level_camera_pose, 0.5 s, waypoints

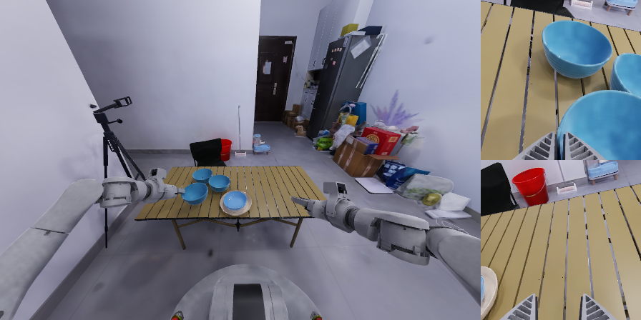R 262 458 434, -22 55 80, 96 26 9, 38. L -310 513 538, 17 68 71, 97 -22 -1, 5. Base. Camera 629, 0 50 86, 100 0 0
R565615358478555580596526509038 L422628385517568571597478499005 B500500500

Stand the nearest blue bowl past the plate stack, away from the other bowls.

R566615358478555580596526509039 L422626384516569571598478499000
